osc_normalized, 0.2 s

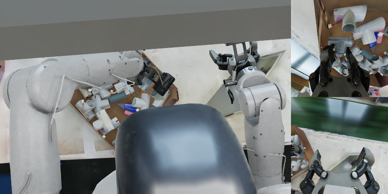R 453 -251 205, 79 10 -60, 15 -99 3, 121. L 412 18 63, 0 -23 -97, -76 63 -15, 33. Camera 126 32 1257, 18 -1 -98, -8 -100 0

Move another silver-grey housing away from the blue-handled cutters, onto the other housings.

[0.000, 0.000, 0.000, 0.000, 0.000, 0.000, -1.00, 0.001, -0.002, -0.002, -0.002, -0.004, 0.002, 0.20]
